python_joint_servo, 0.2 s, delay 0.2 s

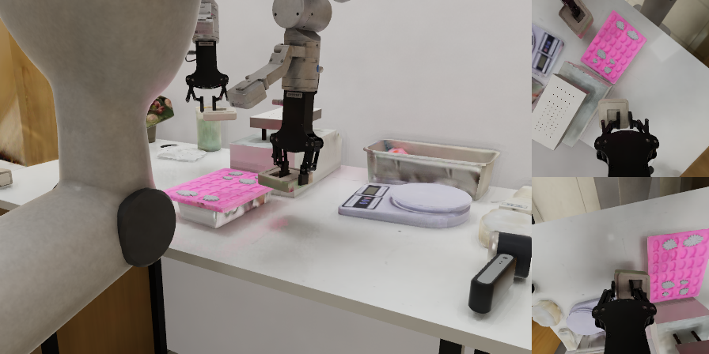R joints 105 40 -130 -119 -2 -8 58, 268 -134 95, -10 0 -100, 11 99 -1, 31. L joints -112 29 135 -82 -35 -21 -65, 409 157 166, -21 -17 -96, -62 78 0, 18. Camera -434 -532 325, 81 52 -28, 54 -84 0
right.servo_j([1.837, 0.702, -2.273, -2.080, -0.042, -0.141, 1.020])
right.gripper.move(0.031)
left.servo_j([-1.958, 0.504, 2.348, -1.425, -0.609, -0.365, -1.134])
left.gripper.move(0.018)

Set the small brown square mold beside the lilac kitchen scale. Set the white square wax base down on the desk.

right.servo_j([1.809, 0.892, -2.332, -2.076, -0.144, -0.194, 0.995])
right.gripper.move(0.005)
left.servo_j([-1.869, 0.635, 2.337, -1.483, -0.433, -0.420, -1.088])
left.gripper.move(0.004)
